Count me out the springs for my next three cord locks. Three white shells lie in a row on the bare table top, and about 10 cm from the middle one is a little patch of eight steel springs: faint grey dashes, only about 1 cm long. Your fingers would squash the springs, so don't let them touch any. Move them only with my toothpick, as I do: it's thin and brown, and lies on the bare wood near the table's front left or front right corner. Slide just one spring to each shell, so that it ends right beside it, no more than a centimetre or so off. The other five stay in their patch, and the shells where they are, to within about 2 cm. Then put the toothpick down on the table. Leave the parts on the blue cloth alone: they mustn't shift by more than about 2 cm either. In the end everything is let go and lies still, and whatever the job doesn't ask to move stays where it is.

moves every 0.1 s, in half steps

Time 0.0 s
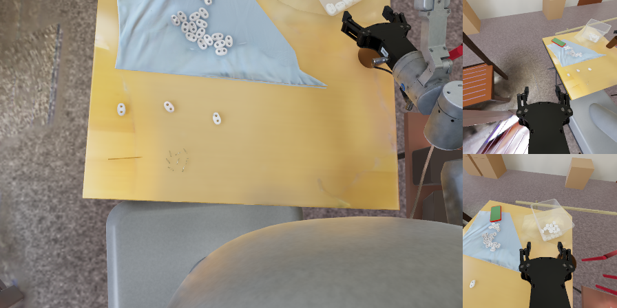C576 R599682341484556581598499521070e622645209 L434654279524559577595501469070e469629170

L515508500492510498465
L531516500484520498465
L550530498472532497476e410444496
L563540497464542495493e383424507
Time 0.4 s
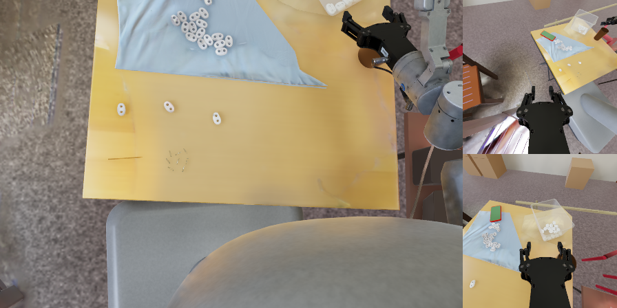C576 R599682341484556581598499521070e622645209 L442658279538567564589493454036e457623172

L574552494453550496500
L580554493449552497500
L581554498450552502500e370414607
L579556499450550504500e376398640
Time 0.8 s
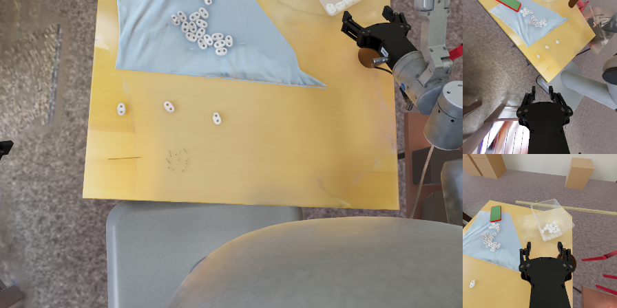C576 R599682341484556581598499521070e622645209 L459669278556581519567470432035e433609187

L576564494450552512500
L570566499454550517500
L575576505462552528500e499530675
L592588513466560537500e522538699
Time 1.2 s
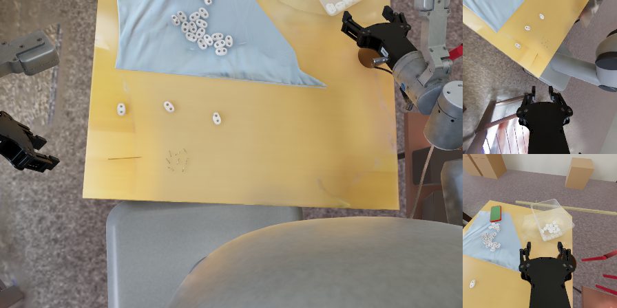C576 R599682341484556581598499521070e622645209 L472681275550585484551456426035e424603212

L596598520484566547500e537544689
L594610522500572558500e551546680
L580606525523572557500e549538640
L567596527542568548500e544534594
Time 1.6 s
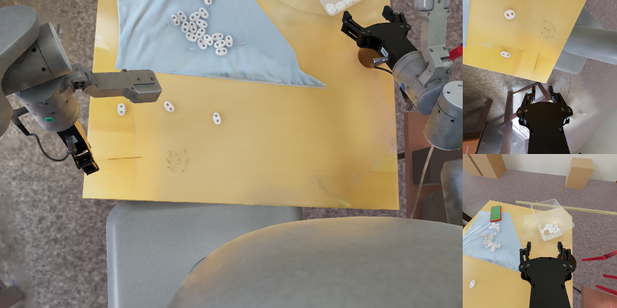C576 R599682341484556581598499521070e622645209 L483699276519594473537468413035e429611233

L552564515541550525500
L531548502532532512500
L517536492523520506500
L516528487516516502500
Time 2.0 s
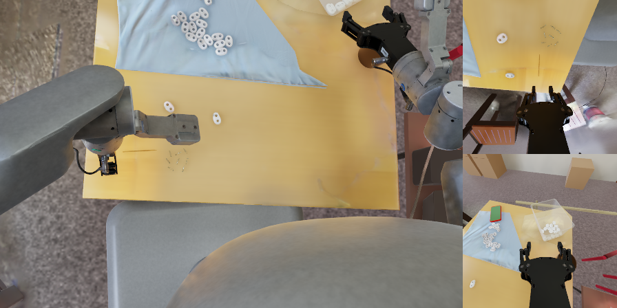C576 R599682341484556581598499521070e622645209 L490709279501600497513497401035e433615235

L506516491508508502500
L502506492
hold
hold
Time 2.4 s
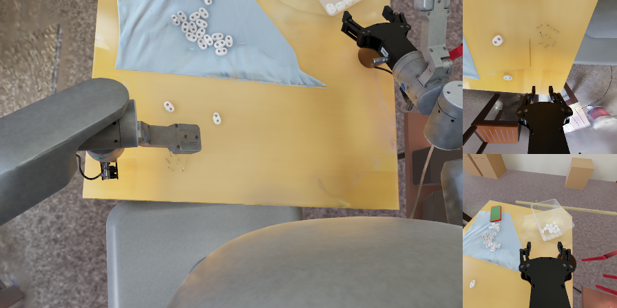C576 R599682341484556581598499521070e622645209 L491711278500600500510500400035e433616234

hold
L516500508
L532500519500502500500
L548500529500504500500
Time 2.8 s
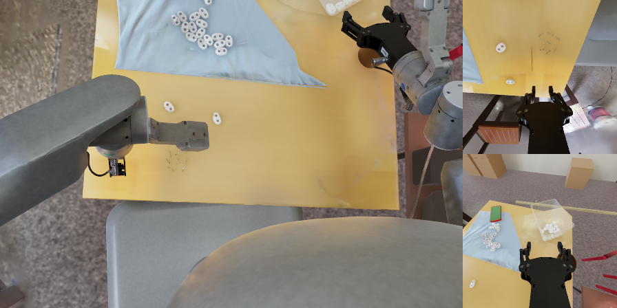C576 R599682341484556581598499521070e622645209 L495711280500600500509500400035e436618237

L557500535500506500500
L556498533
L546498530
L530498520502502500500
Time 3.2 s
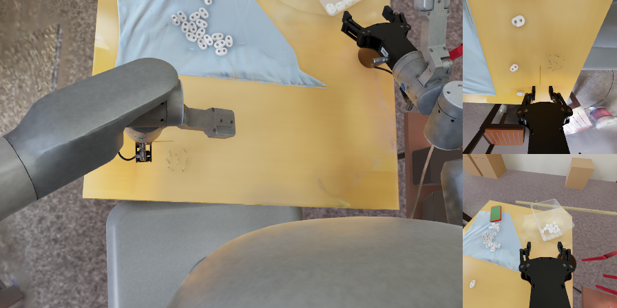C576 R599682341484556581598499521070e622645209 L504711285500600500507500400035e442622244

L517498513
L507500506
hold
hold
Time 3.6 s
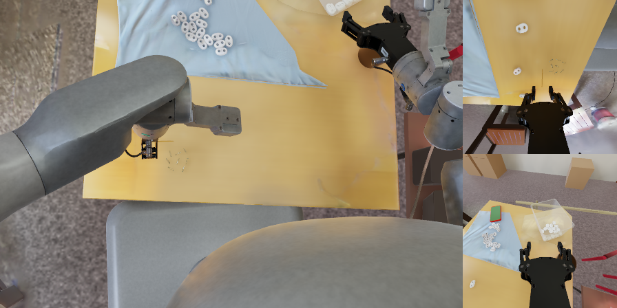C576 R599682341484556581598499521070e622645209 L506711287500600501506501400035e444622246

hold
L500504500500500500478
L502506500500500500478
L504508499500500500486
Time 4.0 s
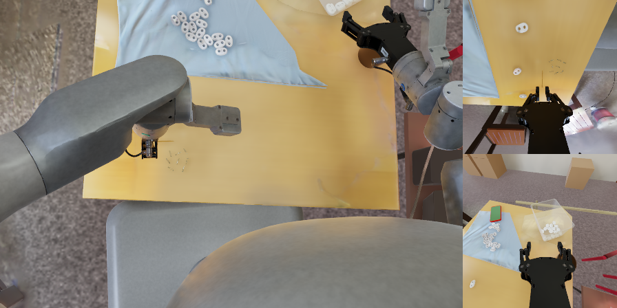C576 R599682341484556581598499521070e622645209 L506712287500600501506501400015e444622246

L504506499
L504506499
L504508499
L504508499
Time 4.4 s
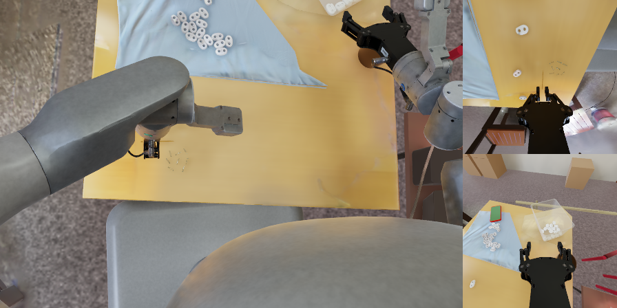C576 R599682341484556581598499521070e622645209 L507713287500600501506501400014e445623246

L502506499
L502508499
L500510498
L500510498
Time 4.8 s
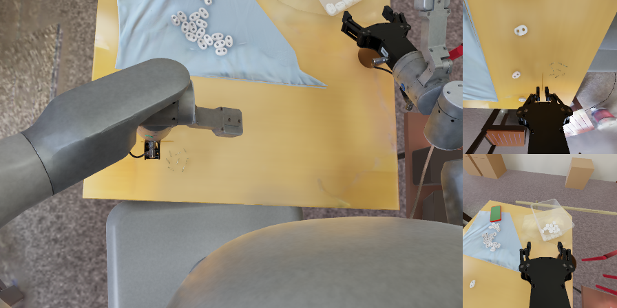C576 R599682341484556581598499521070e622645209 L507714287500600501506501400014e446624246

L500508500
L502508500
L502508500
L500508498
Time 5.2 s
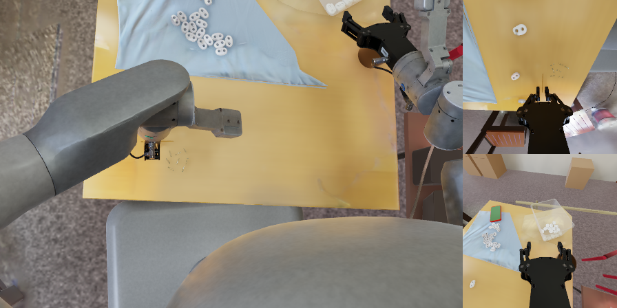C576 R599682341484556581598499521070e622645209 L507716287500600501506501400014e446624246

L500506500
L500506500
L501506502
L502506500
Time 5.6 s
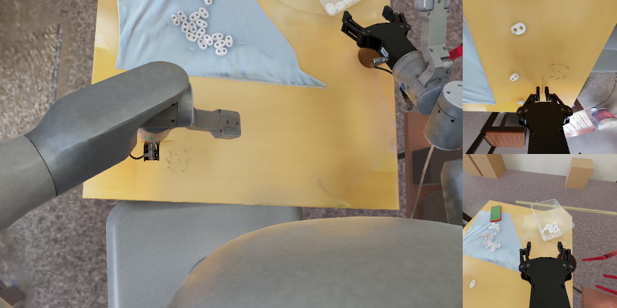C576 R599682341484556581598499521070e622645209 L507717287500600500506501400014e446625246

L502506500
L502506500
L502506500
L502506500
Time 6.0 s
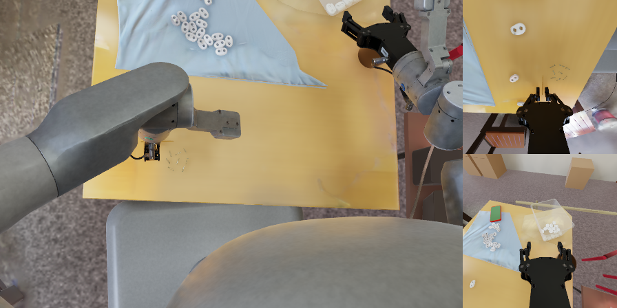C576 R599682341484556581598499521070e622645209 L507718287500600501506501400013e447625246

L500506500
L500500500
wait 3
L500502500
L500504500
L500504500
L500504500
L500504498
L499504498
L499504498
L499504498
L499504498
L499504498
L499506498500500500495
L499510498500500500495
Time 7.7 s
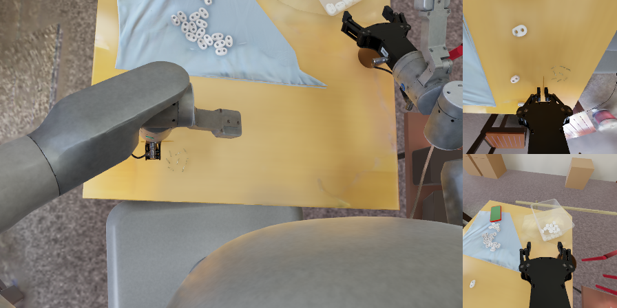C576 R599682341484556581598499521070e622645209 L508718287500600501506501400008e447626246

L498510500500500500495
L498508500500500500495
L496506499
L496506499
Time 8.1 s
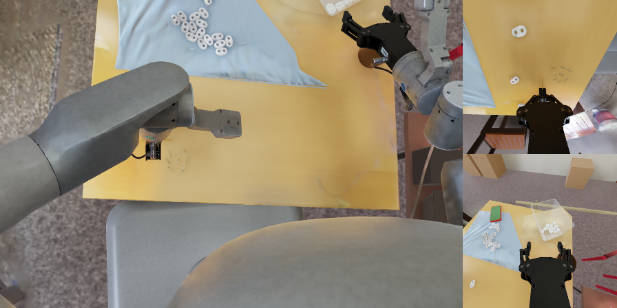C576 R599682341484556581598499521070e622645209 L508719288500600501506501400001e447626246

L496506499
L496506499
L496506499500500500508
L496506499
L497506497
L497506497
L497506497
L497506497
L497494497
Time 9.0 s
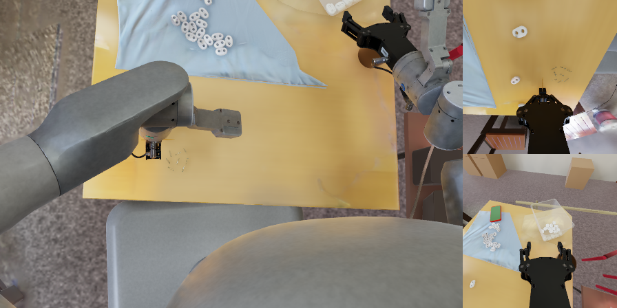C576 R599682341484556581598499521070e622645209 L508719288501600501506501400001e447626246

L497482497
L498482500500504502500
L499490504501510502500
L503494505502524500500
